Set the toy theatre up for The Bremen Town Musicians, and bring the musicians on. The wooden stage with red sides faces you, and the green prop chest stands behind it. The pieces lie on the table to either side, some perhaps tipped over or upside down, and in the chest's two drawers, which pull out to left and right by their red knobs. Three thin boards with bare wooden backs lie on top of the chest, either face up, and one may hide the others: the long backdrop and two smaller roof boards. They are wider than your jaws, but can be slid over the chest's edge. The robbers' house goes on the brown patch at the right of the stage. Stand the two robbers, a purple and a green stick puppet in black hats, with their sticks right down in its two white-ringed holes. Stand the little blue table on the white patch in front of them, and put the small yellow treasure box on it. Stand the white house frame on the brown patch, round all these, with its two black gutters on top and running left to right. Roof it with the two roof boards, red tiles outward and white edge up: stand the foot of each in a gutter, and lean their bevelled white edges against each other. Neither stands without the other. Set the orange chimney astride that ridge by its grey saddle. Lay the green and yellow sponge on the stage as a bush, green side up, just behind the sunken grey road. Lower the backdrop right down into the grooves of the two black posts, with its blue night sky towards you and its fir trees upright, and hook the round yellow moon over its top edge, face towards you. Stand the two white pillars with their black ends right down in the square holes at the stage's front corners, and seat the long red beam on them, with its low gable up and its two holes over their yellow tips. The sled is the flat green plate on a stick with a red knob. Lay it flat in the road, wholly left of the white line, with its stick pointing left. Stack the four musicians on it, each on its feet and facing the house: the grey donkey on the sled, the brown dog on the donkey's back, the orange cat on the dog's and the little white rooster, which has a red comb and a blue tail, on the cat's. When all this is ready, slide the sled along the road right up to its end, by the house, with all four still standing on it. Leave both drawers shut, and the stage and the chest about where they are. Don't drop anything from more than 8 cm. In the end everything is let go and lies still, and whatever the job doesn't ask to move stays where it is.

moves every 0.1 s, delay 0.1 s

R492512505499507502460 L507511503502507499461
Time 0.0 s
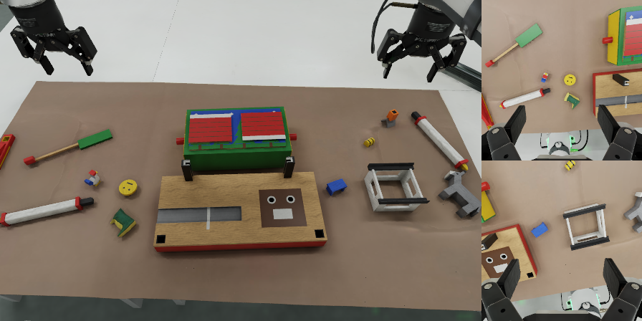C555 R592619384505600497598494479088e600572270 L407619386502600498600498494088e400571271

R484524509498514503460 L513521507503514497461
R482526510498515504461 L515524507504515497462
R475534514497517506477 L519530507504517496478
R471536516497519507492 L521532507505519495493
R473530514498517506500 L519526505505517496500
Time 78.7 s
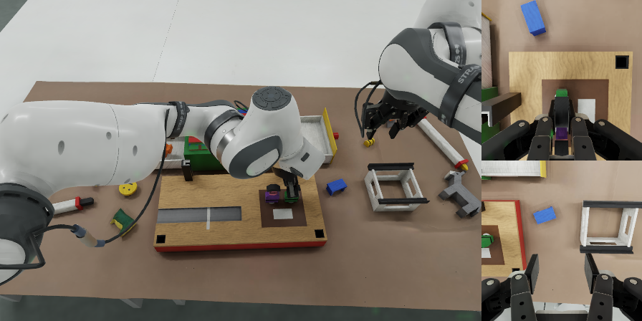C555 R585646368500600500600500505052e597568249 L537685352525597502504501400016e425584290

R500500500500500500526 L501499500500500501518
R500500500500500500525 L500499500500500501518
R500500500500500500513 L500499501499500501509
L499499502
L498499503
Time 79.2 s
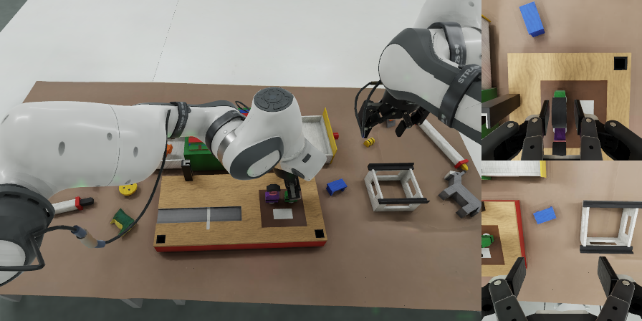C555 R585646368500600500600500505078e597568249 L538684351525597502504501400034e425584290

L498500501
hold
hold
hold
hold
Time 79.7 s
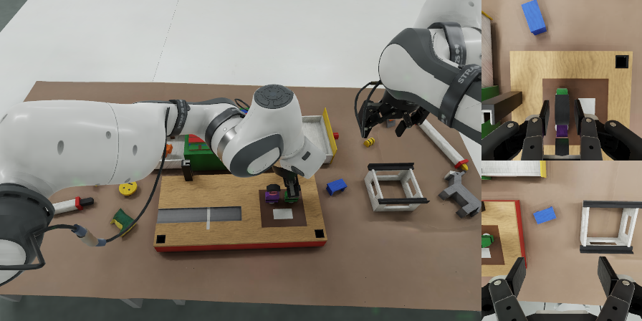C555 R584646368500600500600500505078e597568249 L537684352524597502505501400034e425584290

R497515500500497500500 L500497499
R493529499500494500500 L498491499500500499500
R491539499500492500500 L497488499
R489548498499491500500 L493477498
R487550499499490500500 L489467496
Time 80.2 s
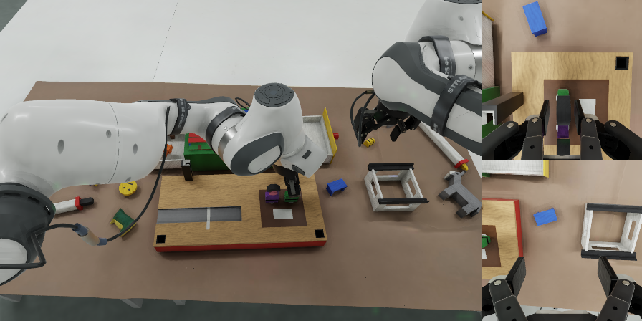C555 R583653367500600501600500510078e597568250 L537683352524597502505500400034e425584290

R487548500499490500500 L487460495
R486549500499490500500 L484454494
R486549500499490500500 L482452493
R487547500499490500500 L481456492
R487547501499490500500 L470466491499496499500
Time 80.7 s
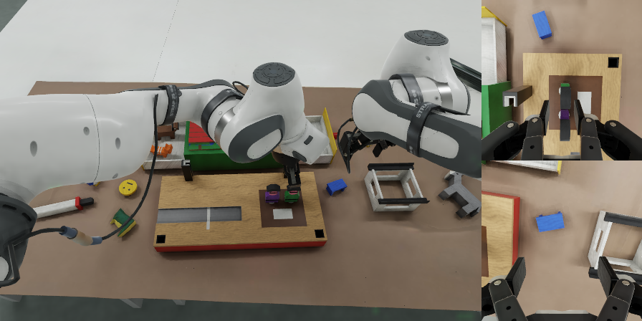C555 R579670367500600500598500521078e597569254 L535671353524597502506501400034e423581286

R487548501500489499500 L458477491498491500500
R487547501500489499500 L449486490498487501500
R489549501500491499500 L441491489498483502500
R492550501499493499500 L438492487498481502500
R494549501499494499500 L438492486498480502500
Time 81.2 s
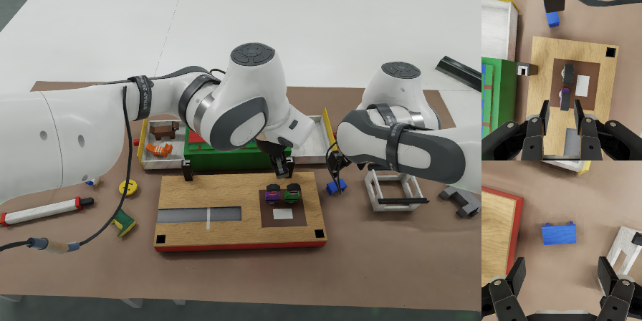C555 R575686367499600501595501531078e597570261 L525663353523597502517498402034e418576278

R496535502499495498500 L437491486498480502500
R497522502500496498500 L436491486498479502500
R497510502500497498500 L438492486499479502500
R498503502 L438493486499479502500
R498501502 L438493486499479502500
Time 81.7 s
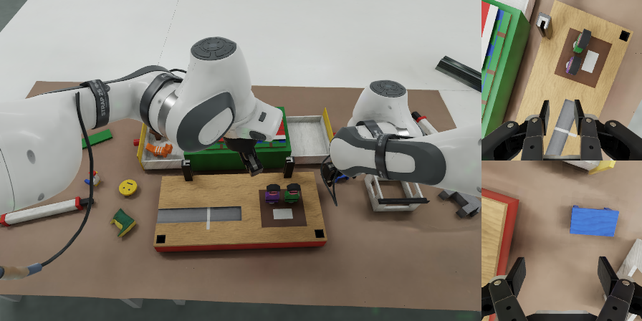C555 R574696367499600500594501535078e597571267 L506660353519598504540496408034e412572265

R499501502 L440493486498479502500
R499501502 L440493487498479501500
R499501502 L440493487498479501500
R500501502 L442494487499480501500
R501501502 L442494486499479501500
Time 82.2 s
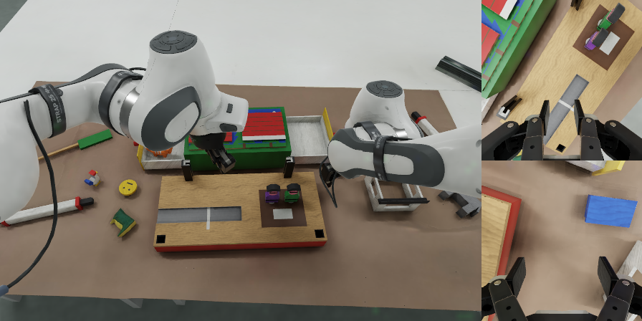C555 R573696366501600500593499537078e597571267 L488657352514599505560495420034e408570254

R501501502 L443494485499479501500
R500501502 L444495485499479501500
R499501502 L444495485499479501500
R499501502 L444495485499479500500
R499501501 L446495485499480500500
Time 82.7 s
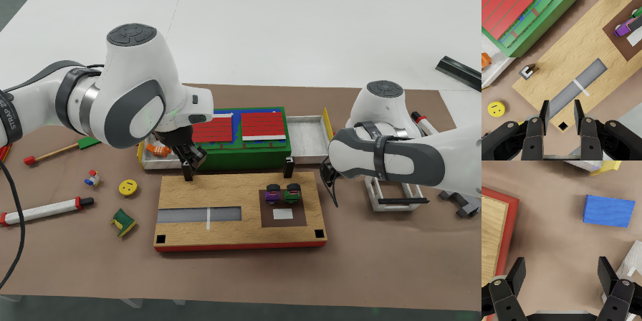C555 R574696367501600500593499537078e597571267 L470654352509599505578496437034e406570245

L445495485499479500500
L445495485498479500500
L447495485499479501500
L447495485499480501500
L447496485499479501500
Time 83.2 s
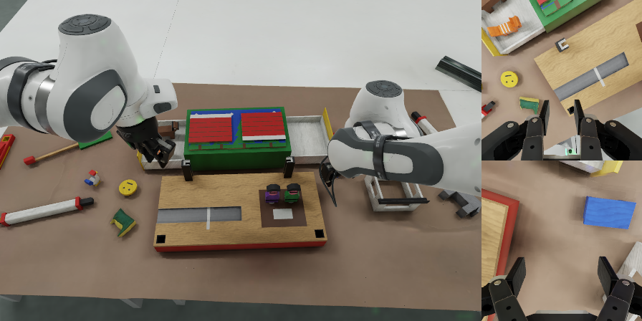C555 R573697367501600500593499536078e597571268 L452651351506600504590496458034e404571237

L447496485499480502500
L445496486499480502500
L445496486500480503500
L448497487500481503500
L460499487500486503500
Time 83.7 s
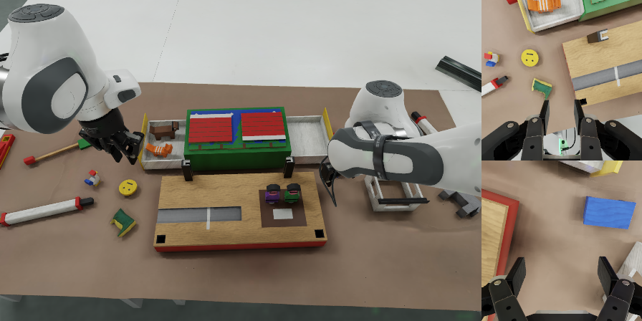C555 R573697367501600500593499536078e597571268 L435648350504600501598496480034e405572233

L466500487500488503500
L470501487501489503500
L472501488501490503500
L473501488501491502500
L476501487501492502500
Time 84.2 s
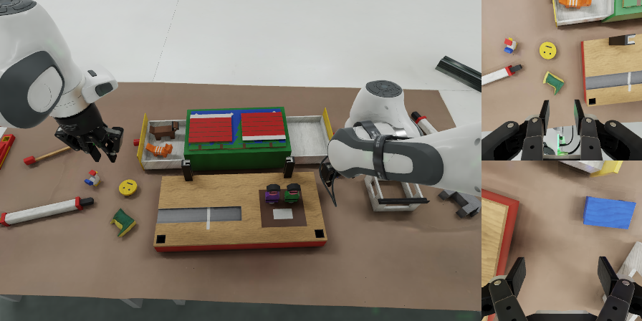C555 R573697367501600500593499536078e597571268 L424647350502600500600498494034e405572231

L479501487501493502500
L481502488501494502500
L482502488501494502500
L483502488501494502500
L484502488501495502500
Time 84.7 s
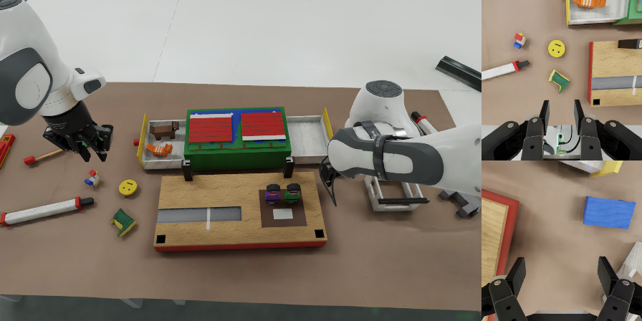C555 R573697367501600500593499536078e597571268 L419646349501600499600499500034e406572231

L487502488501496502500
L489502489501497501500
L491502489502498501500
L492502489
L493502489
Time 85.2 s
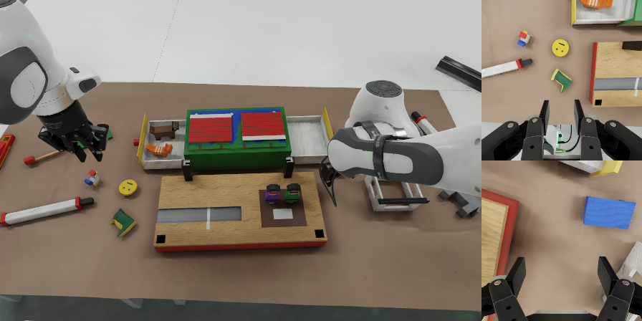C555 R573697367501600500593499536078e597571268 L417646349501600499600499503034e406573230

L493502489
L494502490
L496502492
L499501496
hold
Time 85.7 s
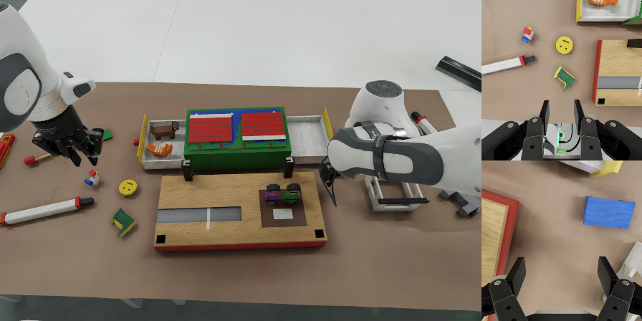C555 R573697367501600500593499536078e597571268 L415646346500600500600500505034e407574227

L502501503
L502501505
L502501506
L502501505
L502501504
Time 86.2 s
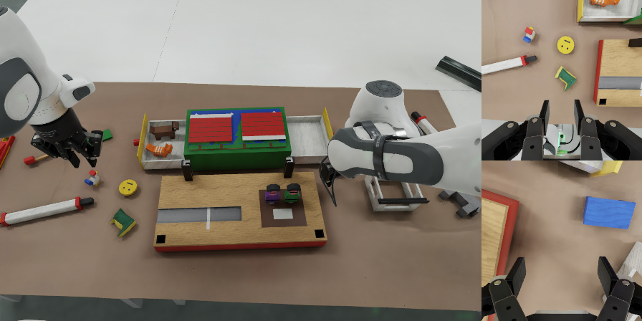C555 R573697367501600500593499536078e597571268 L415646346499600501600501505034e407574225

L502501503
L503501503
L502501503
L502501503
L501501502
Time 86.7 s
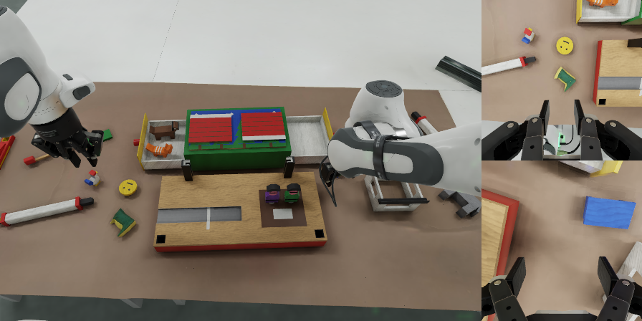C555 R573697367501600500593499536078e597571268 L415646346500600501600500504034e407574225

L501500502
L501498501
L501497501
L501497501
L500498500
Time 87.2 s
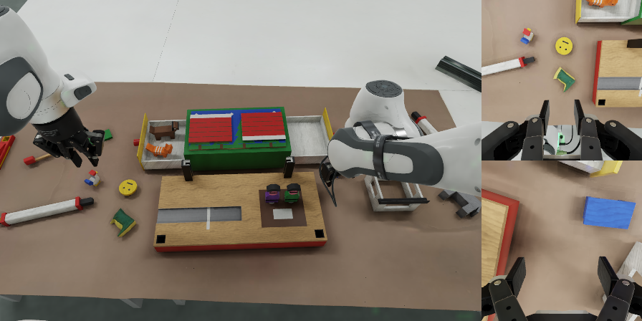C555 R573697367501600500593499536078e597571268 L416647346500600501600500504034e407574226

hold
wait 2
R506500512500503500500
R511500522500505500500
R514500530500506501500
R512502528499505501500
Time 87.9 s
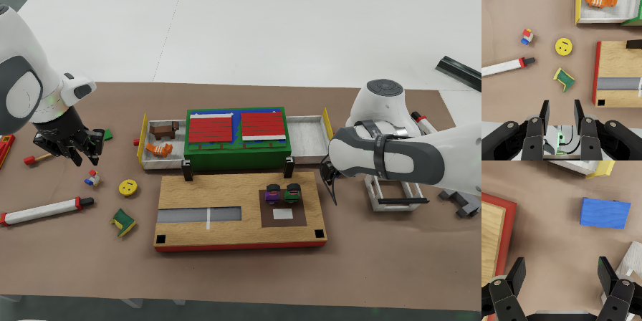C555 R575696369501600501594499534078e597571268 L416646347500600501600500504034e407574226

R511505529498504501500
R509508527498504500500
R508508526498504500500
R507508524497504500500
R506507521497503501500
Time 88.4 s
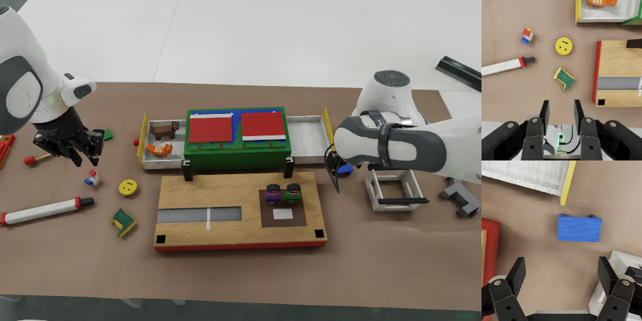C555 R578695375501600502595499530078e598572272 L416647346500600501600500504034e407574226

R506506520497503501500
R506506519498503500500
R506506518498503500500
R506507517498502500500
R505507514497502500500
